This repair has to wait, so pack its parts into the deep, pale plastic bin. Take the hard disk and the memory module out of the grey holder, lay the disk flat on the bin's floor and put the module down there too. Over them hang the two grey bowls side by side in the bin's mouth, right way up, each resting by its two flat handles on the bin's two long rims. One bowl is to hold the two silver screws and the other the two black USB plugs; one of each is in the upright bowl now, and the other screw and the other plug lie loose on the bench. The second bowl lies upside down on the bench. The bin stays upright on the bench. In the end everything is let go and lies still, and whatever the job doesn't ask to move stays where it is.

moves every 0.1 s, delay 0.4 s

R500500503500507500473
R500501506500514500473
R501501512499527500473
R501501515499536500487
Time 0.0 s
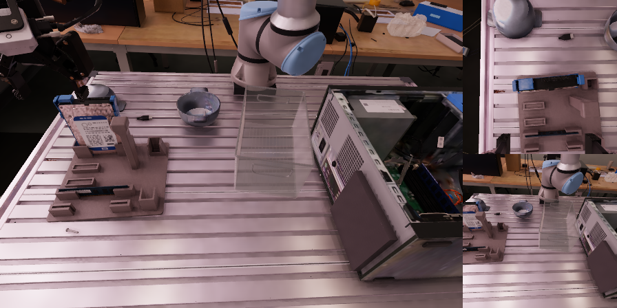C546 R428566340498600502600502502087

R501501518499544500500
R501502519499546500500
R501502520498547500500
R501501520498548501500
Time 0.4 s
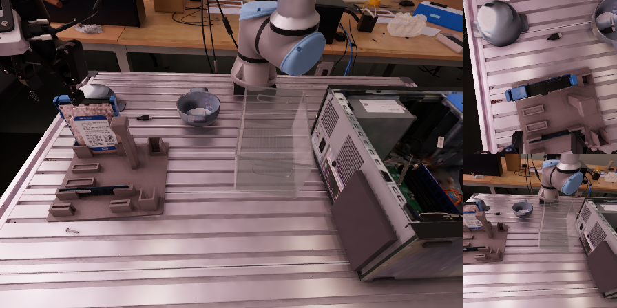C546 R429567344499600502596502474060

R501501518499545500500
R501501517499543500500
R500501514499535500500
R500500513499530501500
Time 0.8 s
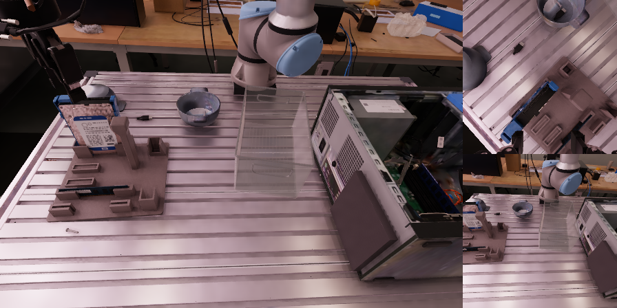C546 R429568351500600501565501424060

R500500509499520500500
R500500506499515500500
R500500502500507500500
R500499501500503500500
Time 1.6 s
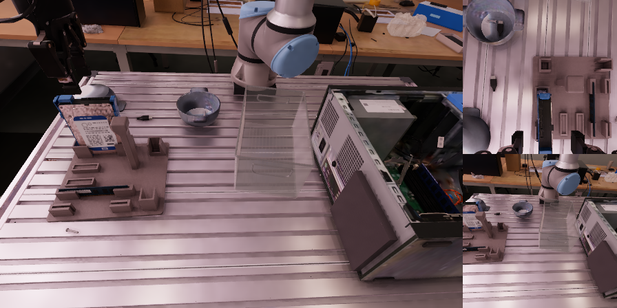C546 R430568358500600500509500400060

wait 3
R499512500500499501500
R497524500500497501500
R498538500
R499542500
R501536500
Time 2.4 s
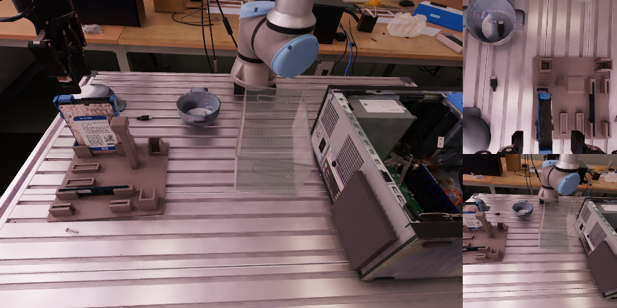C546 R429568358500600500510500400060

R501527500
R501514500500500499460
R501508500500500499460
R501502500500500500460
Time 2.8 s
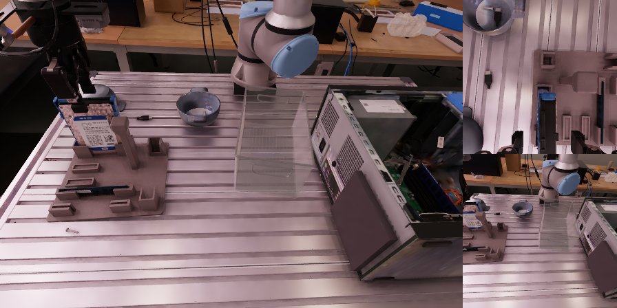C546 R428582358499600500512500401060

R500501500500500500460
R500501501501500500471
R501501500501500500478
R500501500500500500478
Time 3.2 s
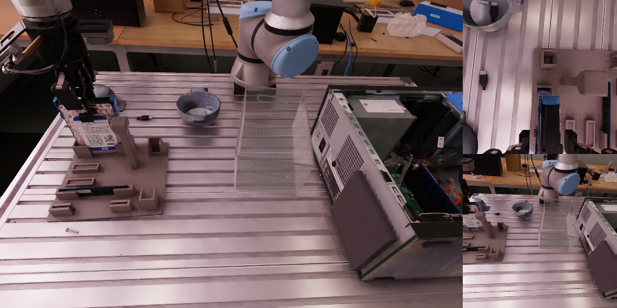C546 R429585358500600499512499401030

R500501500500500500478
hold
hold
hold
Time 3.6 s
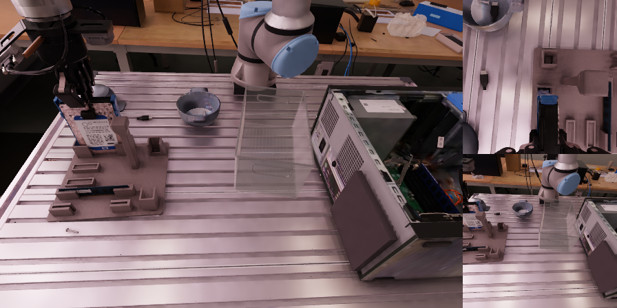C546 R429585358500600500512500401023

R500490500
R500479500
R500456500
R499442500
R499430500
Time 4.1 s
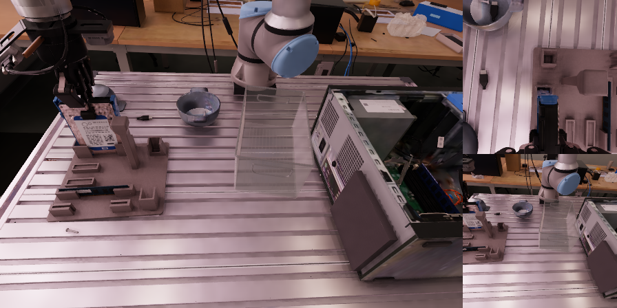C546 R429585358500600500512500401023

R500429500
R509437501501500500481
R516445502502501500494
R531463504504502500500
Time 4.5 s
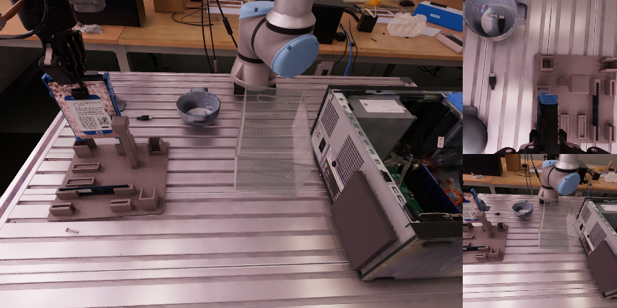C546 R429567358500600500512500401019

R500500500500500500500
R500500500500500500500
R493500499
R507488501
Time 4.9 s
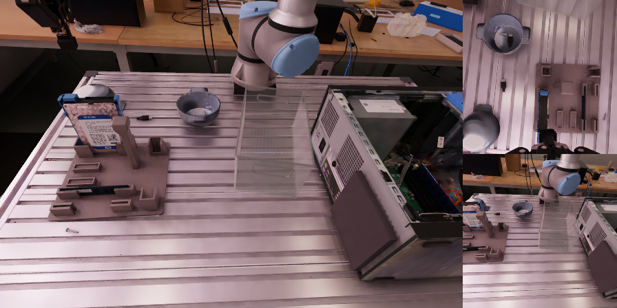C546 R434546359501600503511503401000

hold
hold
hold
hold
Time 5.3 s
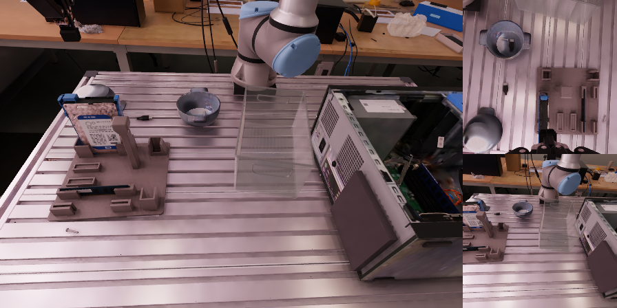C546 R434546359501600503511503401000

R498508500500500500540
R497517500499500500540
R495532500499500500540
R493540499498500500540
R493541499499500500535
R493537500499500500523
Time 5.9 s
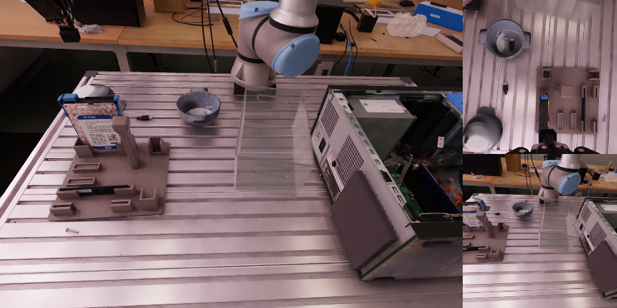C546 R433549359501600503511502401012

R495527500499500501511
R496520500
R499509500
R500504500
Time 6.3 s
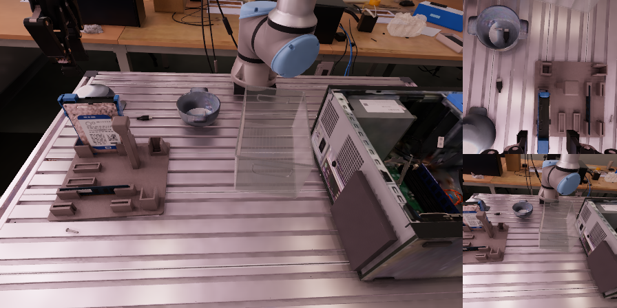C546 R431563359500600501511501401059

hold
hold
hold
R501512500
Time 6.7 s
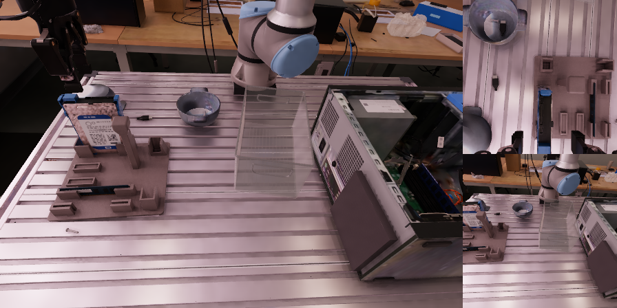C546 R430568359499600500511500401060

R501524501
R501538501
R501541500
R500535500
R500525500
R500513500500500499460
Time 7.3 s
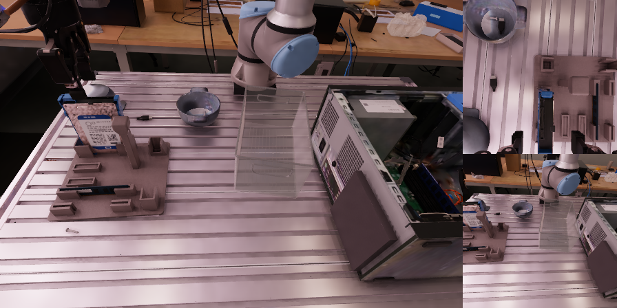C546 R430575359499600500511500401060

R501507500500500499460
R500501500500500499460
R499500500500500500460
R499500500500500500470
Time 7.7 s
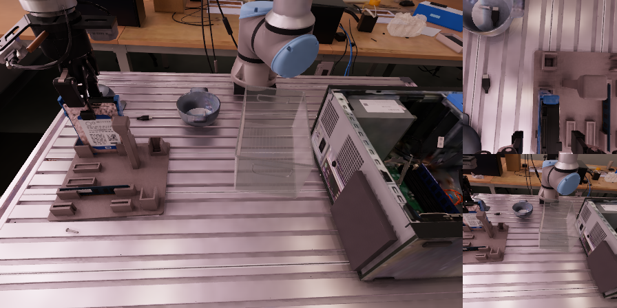C546 R431585359500600500511500401060

R499500500500500500478
R500500500500500500478
R500500500500500500478
R500488500
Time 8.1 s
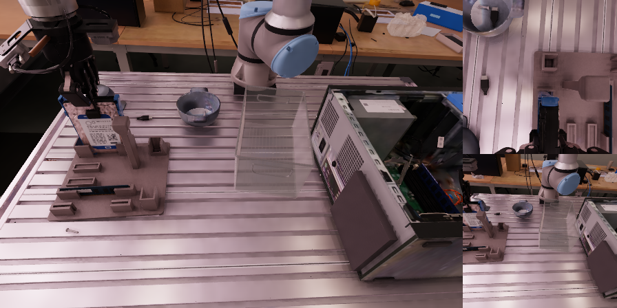C546 R431585359500600500511500401023

R500477500
R499453500
R499439500
R502428500
R505430500
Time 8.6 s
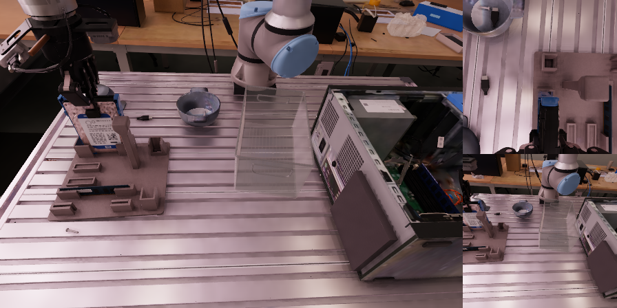C546 R431582359501600500511500401023

R517442502502501501490
R528454503504502501490
R547474505507503500490
R557484506508504500490
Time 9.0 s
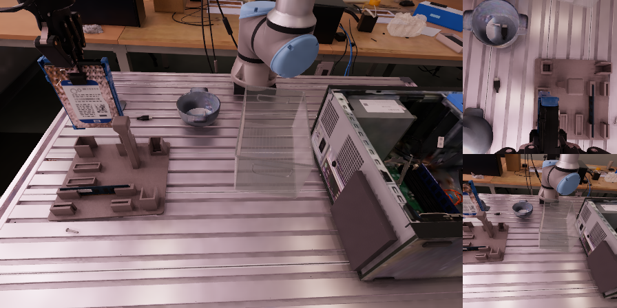C546 R431559359501600500511500401023

R568497508509505500490
R572501509510505500490
R575505510510505500490
R575505510510505500490
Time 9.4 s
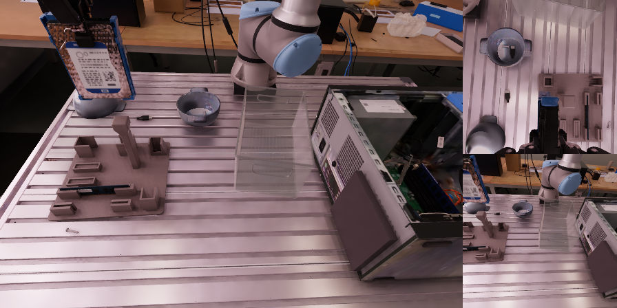C546 R446547361501600508508508401023

R575505510510505501490
R575505509510505500490
R575505509510505500490
R575505510510505500490
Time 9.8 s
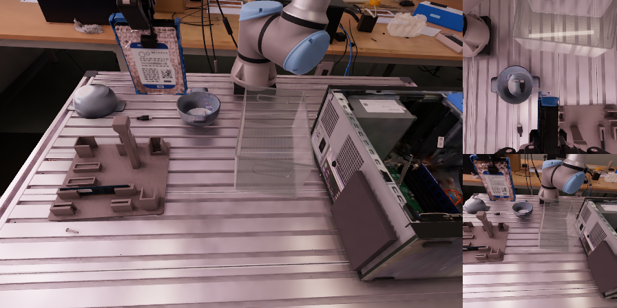C546 R473548365502598520501520402023

R573505509510505500490
R571505509510505500490
R561504507508504500490
R551503506507504500490
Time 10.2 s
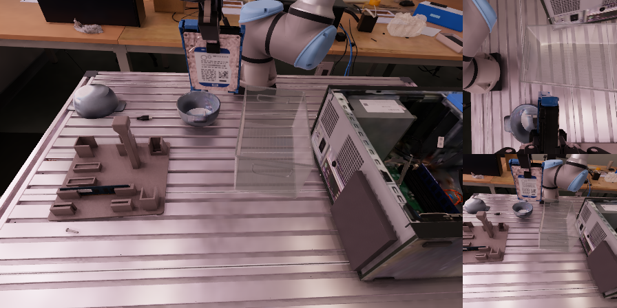C546 R500550368503594533495533406023

R535502504504503500490
R525501503503502500490
R512500502
R506500501
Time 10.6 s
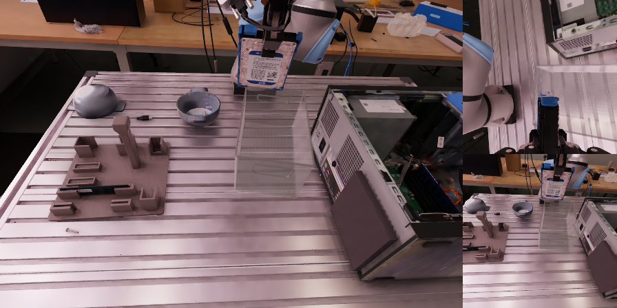C546 R523552371505590543490543410023

hold
hold
hold
hold
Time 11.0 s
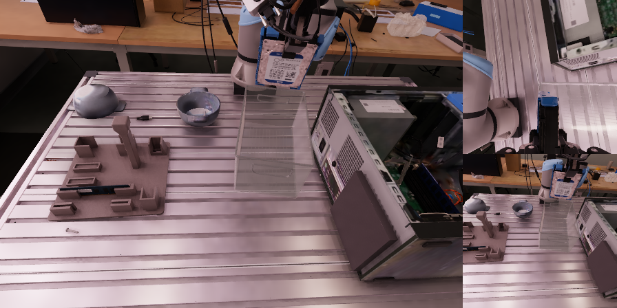C546 R529553372506589545489545412023

R498510498
R495521496
R496540498
R498550501
R501556504
R500554504
R500545503
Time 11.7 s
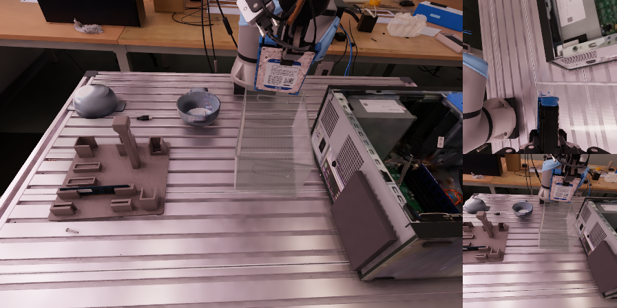C546 R528559371506589545489545411023

R500536503
R500524502
R500519502
R500510500
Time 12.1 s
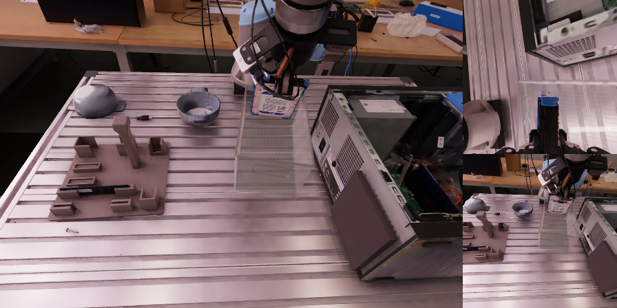C546 R529579372506589545489545411023

R500505500
hold
hold
hold
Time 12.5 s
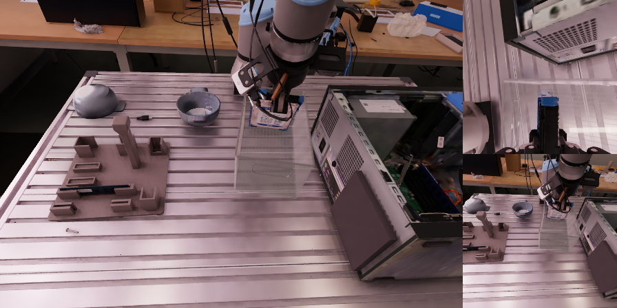C546 R529586372506589545489545411023

R500502502500499500540
R500504504500499500540
R500506506500500500540
R501506506500500500540
R501507505500500500540
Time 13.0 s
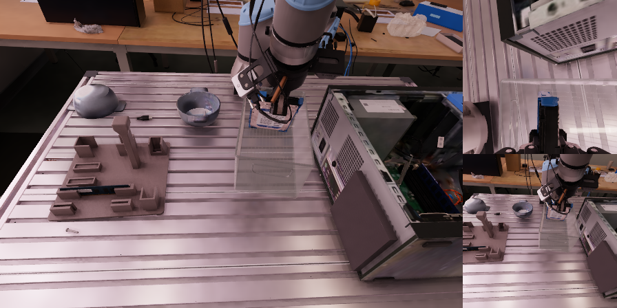C546 R529586372506589545489545411023

R501506505500500500532
R500507502500500500520
R500508500501500500507
R499512495
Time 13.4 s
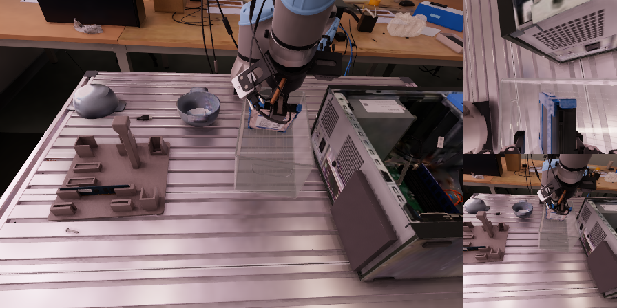C546 R529589374506589545489545411068

R499514492
R498515489
R499516489
R499517490
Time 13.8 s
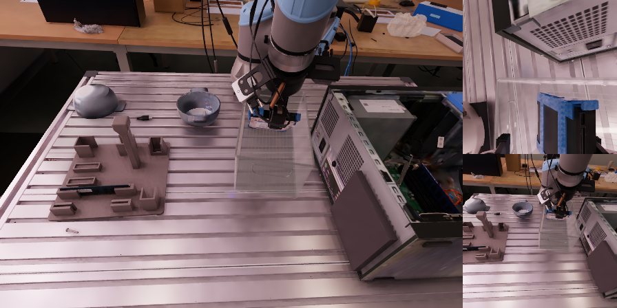C546 R529592374506589545489546412088

R499518491
R499519492
R500520494
R500519495
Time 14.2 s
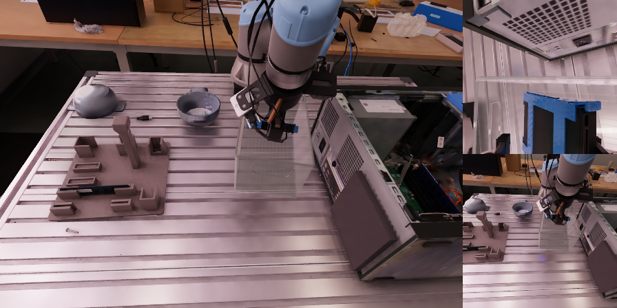C546 R528597370506589545489546412088

R500518496
R500514496
R500512496
R500507494
